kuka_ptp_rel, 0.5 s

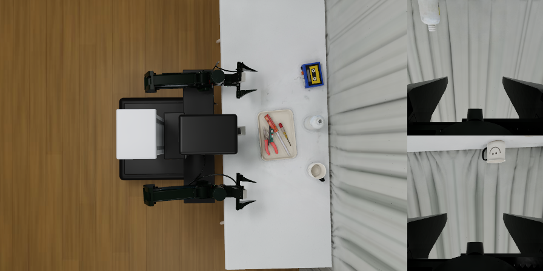R joints 2 3 0 -3 5 0, 245 -258 195, 99 -1 -11, 1 100 3, 84. L joints 1 2 0 1 3 0, 245 258 223, 100 -2 -1, 2 100 -1, 84. Camera -3 -40 2009, 1 2 -100, 100 1 1

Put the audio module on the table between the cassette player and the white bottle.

R: PTP_REL {A1 23.19, A2 27.37, A3 6.29, A4 7.84, A5 26.04, A6 20.74}
R: GRIP(43.1)
